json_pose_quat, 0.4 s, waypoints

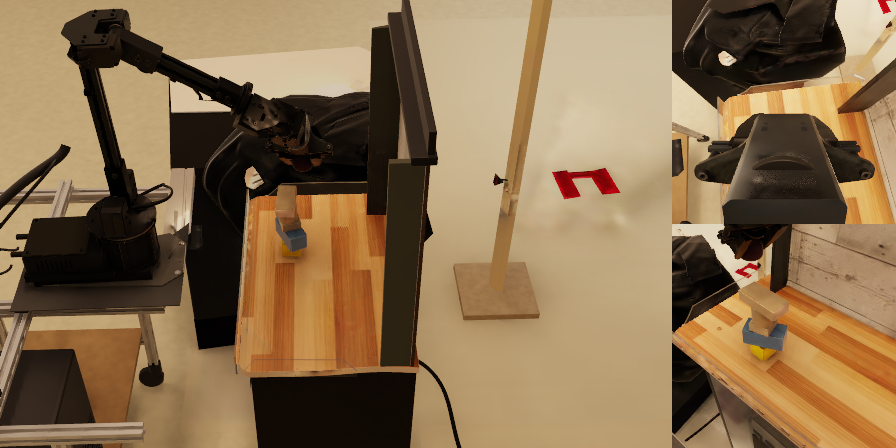R 273 80 162, 11 59 -80, 98 -17 1, 31. Camera 248 -1024 966, 5 76 -65, 100 -7 0
{"arm": {"position": [0.273, 0.080, 0.162], "rotation": [0.203, -0.726, -0.610, -0.247], "gripper": 0.031}}

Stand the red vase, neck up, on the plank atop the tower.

{"arm": {"position": [0.251, 0.046, 0.159], "rotation": [0.198, -0.735, -0.599, -0.248], "gripper": 0.024}}
